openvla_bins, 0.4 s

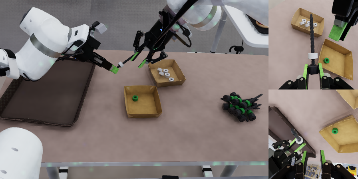R 13 -101 943, -61 69 39, 71 69 -12, 34. L -79 -77 979, 72 42 56, 46 32 -83, 25. Camera 709, 8 -73 -67

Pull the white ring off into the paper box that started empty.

111 124 128 130 126 128 98 136 129 127 109 123 110 0
